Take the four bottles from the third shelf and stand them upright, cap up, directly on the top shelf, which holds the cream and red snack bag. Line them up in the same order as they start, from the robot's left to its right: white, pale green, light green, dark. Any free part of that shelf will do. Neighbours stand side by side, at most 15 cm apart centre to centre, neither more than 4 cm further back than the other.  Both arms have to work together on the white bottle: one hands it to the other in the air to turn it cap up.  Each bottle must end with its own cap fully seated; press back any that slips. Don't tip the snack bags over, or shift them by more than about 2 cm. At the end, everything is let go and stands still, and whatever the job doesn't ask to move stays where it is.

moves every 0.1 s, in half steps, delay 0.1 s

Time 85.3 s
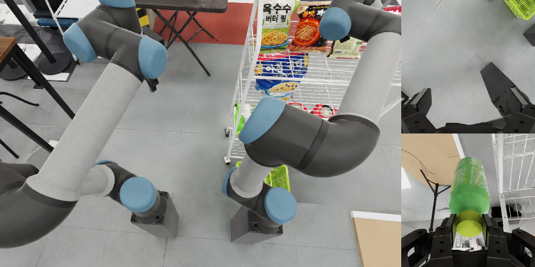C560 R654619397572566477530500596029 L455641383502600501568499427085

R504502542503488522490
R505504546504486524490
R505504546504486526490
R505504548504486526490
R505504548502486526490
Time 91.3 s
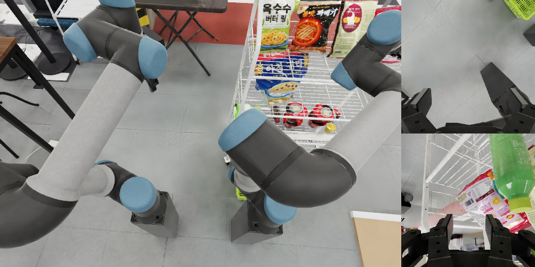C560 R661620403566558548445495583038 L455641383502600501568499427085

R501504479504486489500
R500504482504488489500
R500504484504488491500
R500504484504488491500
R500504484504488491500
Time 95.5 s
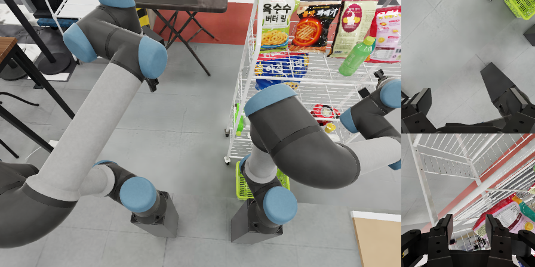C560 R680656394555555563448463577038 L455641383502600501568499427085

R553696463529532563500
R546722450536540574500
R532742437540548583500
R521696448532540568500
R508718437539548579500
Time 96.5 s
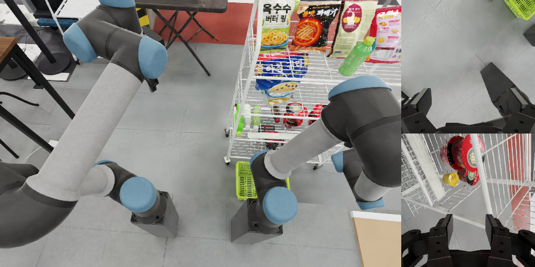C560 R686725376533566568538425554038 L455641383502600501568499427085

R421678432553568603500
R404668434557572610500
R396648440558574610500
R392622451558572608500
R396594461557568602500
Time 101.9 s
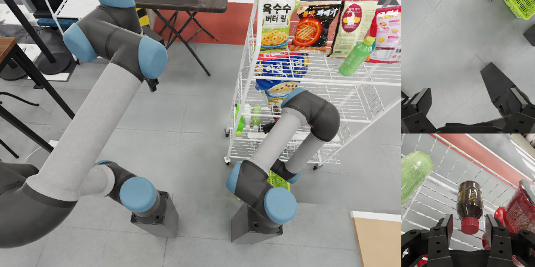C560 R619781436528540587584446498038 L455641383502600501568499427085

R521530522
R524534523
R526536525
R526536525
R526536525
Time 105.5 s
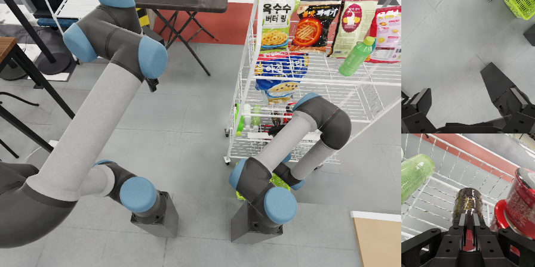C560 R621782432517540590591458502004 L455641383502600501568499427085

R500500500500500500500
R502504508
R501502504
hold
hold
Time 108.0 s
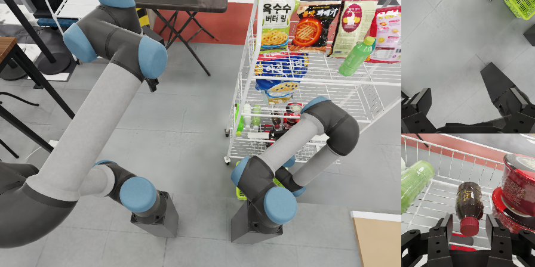C560 R622781425514540590597475496039 L455641383502600501568499427085

R502502489500504508500
R502502489499502506500
R500500492
R501500494
hold
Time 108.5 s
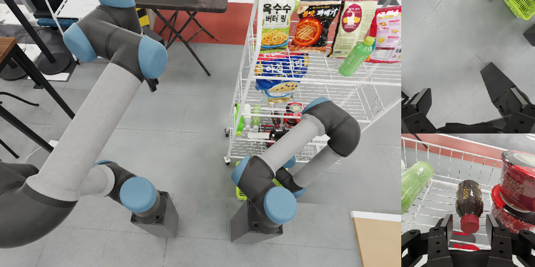C560 R622781424514541590597478495039 L455641383502600501568499427085

hold
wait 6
R502508510
R506516517
R510524524
R511532528502498500500
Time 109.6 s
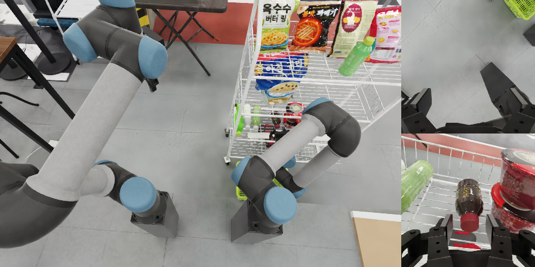C560 R622782424514541590598479495039 L455641383502600501568499427085

R509536531
R510538533500496500500
R510538533
R510538533
R510538535
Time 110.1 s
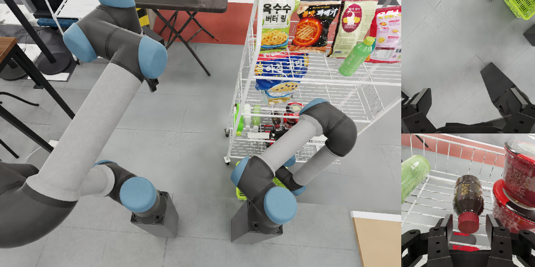C560 R624787429513541590598479496039 L455641383502600501568499427085

R508538535
R507530529
R504524524
R502520518
R501514512
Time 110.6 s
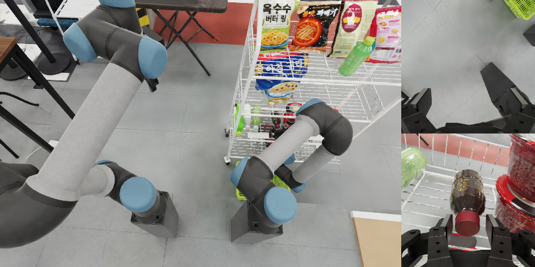C560 R626792433512541590598478496039 L455641383502600501568499427085

R500510508
R499508506500498500461
R499506504500498500461
R499504502500498500461
hold
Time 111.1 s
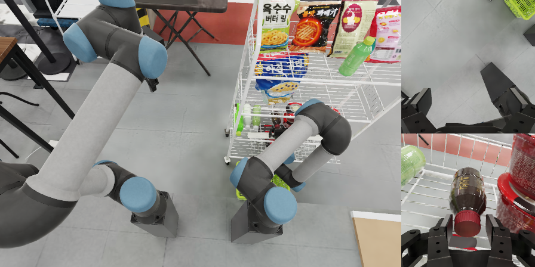C560 R626793434512541590598478497034 L455641383502600501568499427085

R498502500500500500470
R498502500500500500470
R494494493502500501470
R492484483
R488476476504498501490
R487470470
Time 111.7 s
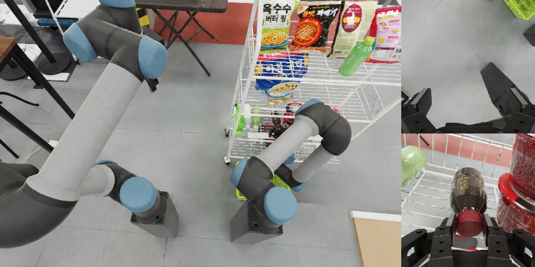C560 R625793434512541591598479497030 L455641383502600501568499427085

R486464468504498501490
R488460468506498501490
R488458468506498501490
R489458470506498501490
R491458469502496501490
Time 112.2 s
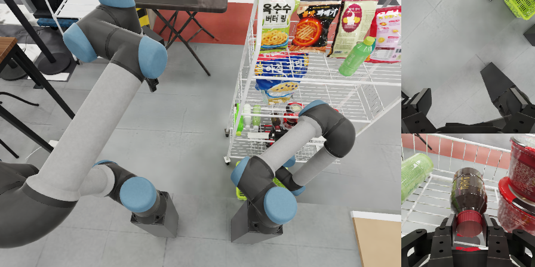C560 R623789429510539592598480498030 L455641383502600501568499427085

R495456468501494504490
R497456468497492505490
R498456466497490507490
R500456465496490507490
R500458465496490507490
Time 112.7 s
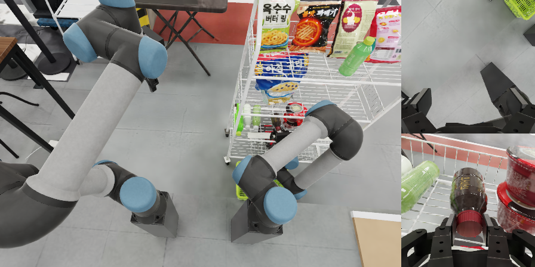C560 R622783424506540592599483501030 L455641383502600501568499427085

R500458465494490508490
R500458465494490508490
R500458465494490508490
R500458465493490506490
R500458465493490506490
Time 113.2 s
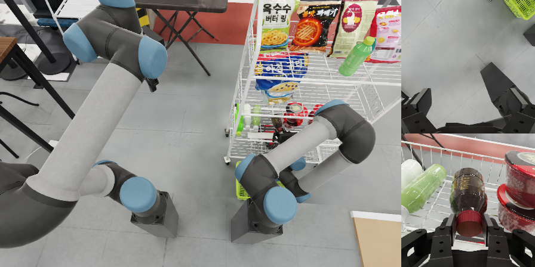C560 R621778419500543590599488506030 L455641383502600501568499427085

R500458465493490506490
R500458465493490506490
R500458465494490508490
R498458466494490508490
R498458466494490508490
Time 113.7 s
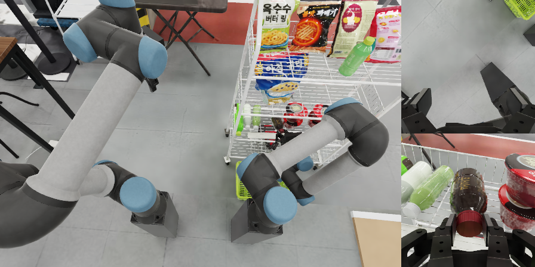C560 R621772413492547588599492513030 L455641383502600501568499427085

R498458466493490506490
R500458465493488504490
R500458465492488502490
R500458465492488500490
R500458465492488500490
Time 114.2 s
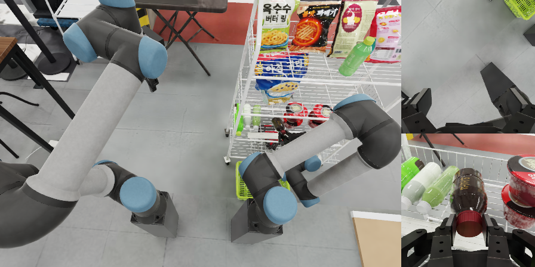C560 R621768408487550585598496518030 L455641383502600501568499427085

R500458465492488500490
R500458465492488500490
R500458465490488500490
R500458465489488498490
R500458465489488496490
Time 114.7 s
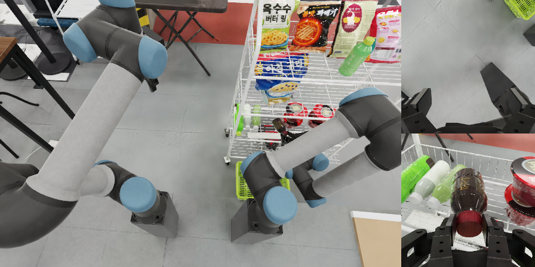C560 R621762403480555581597498525030 L455641383502600501568499427085

R500458465489486496490
R500458465488486494490
R500458465488486494490
R500460465488486494490
R502460465486486495490
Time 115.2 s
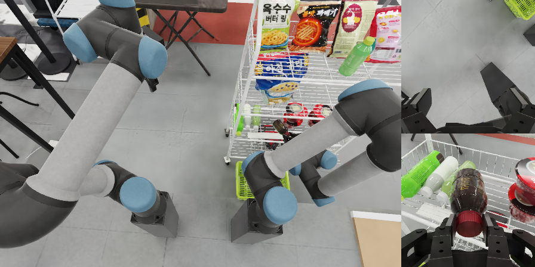C560 R621756398476560577595498531030 L455641383502600501568499427085

R502460465486486495490
R502460465486486493490
R502460465488486493490
R502458467488486493490
R502458467488486493490
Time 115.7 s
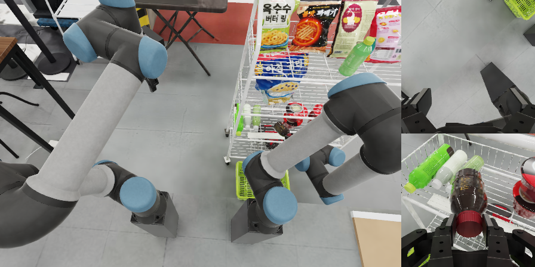C560 R621751393472566570592498538030 L455641383502600501568499427085

R504458466488486493490
R504458466488486493490
R504460466488486493490
R504460466486486493490
R504460466486484493490
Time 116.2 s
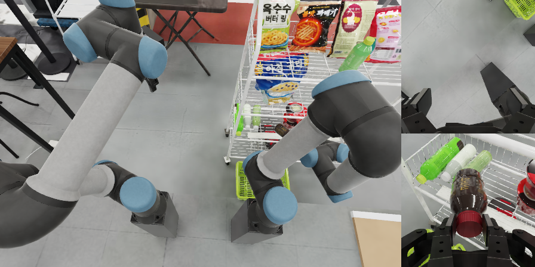C560 R621746388469571564589498545030 L455641383502600501568499427085

R504460466486484493490
R504458466488484493490
R506458466488486493490
R506458466488486493490
R506458466488486491490
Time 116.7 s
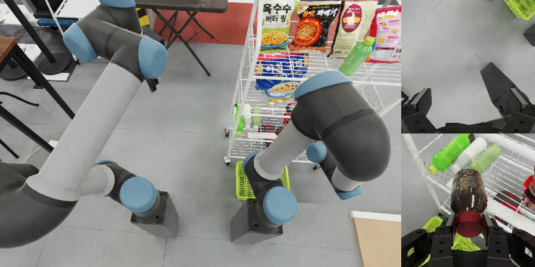C560 R621740382467576556585499552030 L455641383502600501568499427085

R506458466488486491490
R506466472490488492490
R504474481493492496490
R504482489495494497490
R505490495
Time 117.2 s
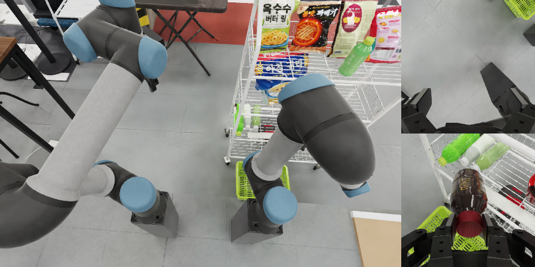C560 R621735378465580548582500558030 L455641383502600501568499427085

R504492499
R504494499
R504496501
R502496501
R502496501
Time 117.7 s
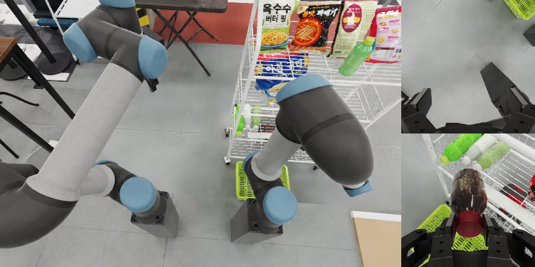C560 R622734377465581548581500558030 L455641383502600501568499427085

R502496501
R502496501
R502496501
R502496501
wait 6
R506500499499498496490
R522494499495492489490
R547482497489482478490
R578466498482470465490
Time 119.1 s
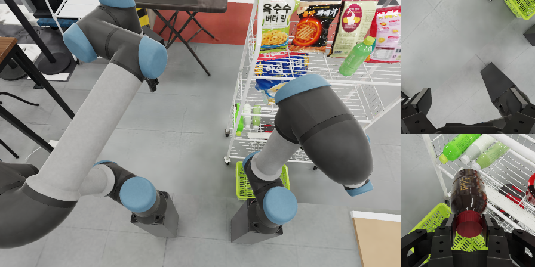C560 R623734377467582547580499560030 L455641383502600501568499427085

R611442501474460451490
R641414506467450438490
R665378513460442425490
R682338523456438416490
R691294533452438409490
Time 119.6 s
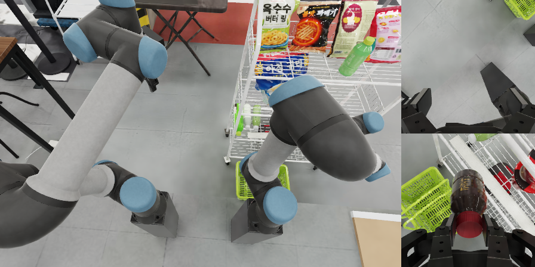C560 R640724378482594529564489576030 L455641383502600501568499427085

R647326529463452429490
R640294537462454427490
R629262544462458425490
R598306534469468439490
R594270540468468434490
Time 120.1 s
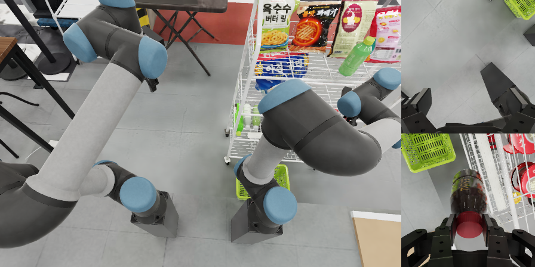C560 R664696383518598508535487593030 L455641383502600501568499427085

R581246541468470432490
R561294531475476446490
R550272531475478444490
R537268526475482446490
R526266523477484446490
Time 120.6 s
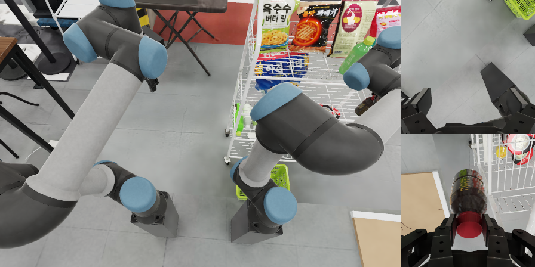C560 R676662389547588498517493598030 L455641383502600501568499427085

R516284517478488452490
R509330510485492462490
R503386505490496476490
R500432502494498485490
R500464500496498493490
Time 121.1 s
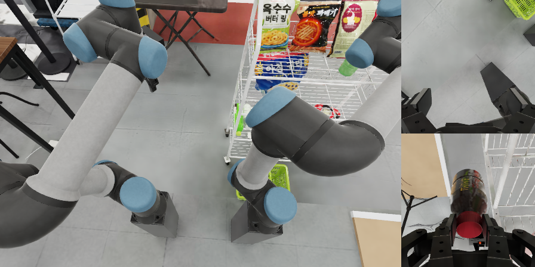C560 R678634391566575494510499599030 L455641383502600501568499427085

R500482500
R500490498
R500494498
hold
hold
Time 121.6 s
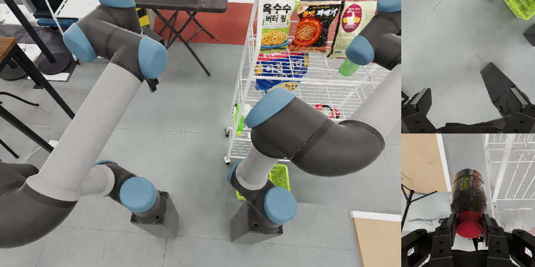C560 R678631391568574494509500600030 L455641383502600501568499427085

hold
R502500510501500504490
R504502524502500508490
R504504536503498512490
R504506544501498514490
R505508548502496516490
R506510550502496516490
R506512552502496516490
